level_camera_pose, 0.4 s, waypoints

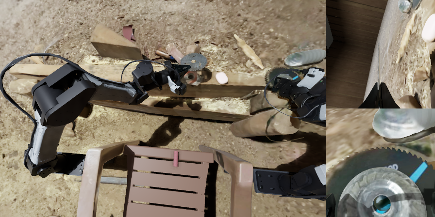R 567 546 328, 25 47 85, 96 0 -29, 97. L 83 446 341, 93 -4 38, 12 97 -19, 2. Camera 564, -3 94 35, 100 4 0
R642637332525547585596500471097 L521612335593496538512597481002

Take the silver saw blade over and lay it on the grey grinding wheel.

R626619329511554584594521474085 L521612335593496538512597481000
